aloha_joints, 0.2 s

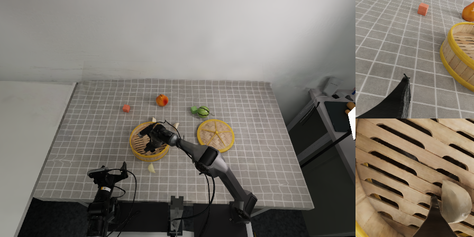R joints 55 134 -116 -4 64 13, 315 116 42, 15 13 -98, 67 -75 0, 42. L joints 2 0 1 -5 26 -8, 172 297 119, 92 0 -40, 10 -97 22, 100. Camera -163 18 1023, 56 -2 -83, 0 -100 3
[0.042, 0.000, 0.009, -0.095, 0.451, -0.146, 1.00, 0.955, 2.340, -2.017, -0.062, 1.117, 0.233, 0.43]

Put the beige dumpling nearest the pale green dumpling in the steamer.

[0.042, 0.000, 0.009, -0.095, 0.451, -0.146, 1.00, 0.954, 2.337, -2.021, -0.064, 1.120, 0.237, 0.43]
